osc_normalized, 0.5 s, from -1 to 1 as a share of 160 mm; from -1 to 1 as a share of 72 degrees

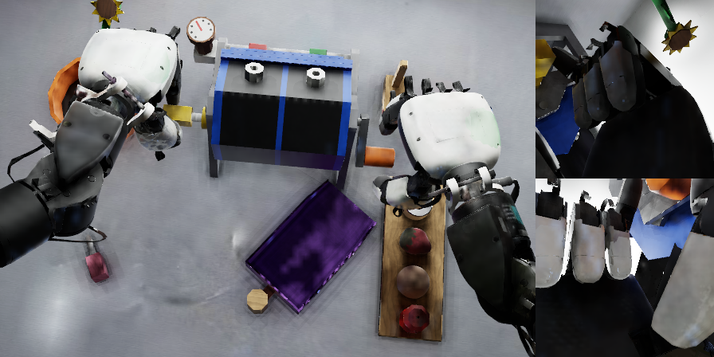R 497 -84 91, 10 77 -63, -98 -2 -18, 46, tips 43 109 69, 45 38 76, 27 74 5, 40 74 -9, 51 73 -27. L 521 166 86, 5 -70 -71, 100 7 0, 17, tips 36 -94 68, 35 -50 69, 12 -75 5, 24 -76 -10, 38 -78 -26. Camera 229 24 890, 27 3 -96, 11 -99 0

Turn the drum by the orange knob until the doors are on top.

[0.000, 0.018, -0.019, 0.005, 0.003, 0.001, 1.00, 0.007, -0.082, -0.016, 0.000, 0.077, -0.022, 0.000, 0.000, 0.000, 0.000, 0.000, 0.000, 0.000, 0.000, 0.000, 0.000, 0.000, 0.000, 0.000, 0.000, 0.000, 1.00, 0.000, 0.000, 0.000, 0.000, 0.000, 0.000, 0.000, 0.000, 0.000, 0.000, 0.000, 0.000, 0.000, 0.000, 0.000]
